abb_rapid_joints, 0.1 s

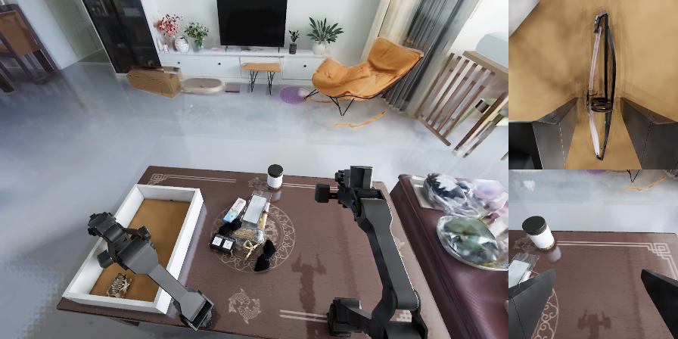R joints 0 70 74 -43 0 1, 357 -231 295, 77 0 -63, -2 -100 -2, 86. L joints 60 121 88 -57 0 13, 198 571 26, 0 0 -100, 73 -69 0, 43. Camera -128 35 888, 70 5 -72, 5 -100 -1
T_ROB_R: MoveAbsJ [-0.3,70.1,74.1,-43.1,0.0,1.2], vmax, fine, tool0;
T_ROB_R: g_MoveTo 86.0;
T_ROB_L: MoveAbsJ [60.0,121.5,88.4,-57.1,-0.2,13.1], vmax, fine, tool0;
T_ROB_L: g_MoveTo 42.7;

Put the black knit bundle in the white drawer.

T_ROB_L: g_MoveTo 41.3;
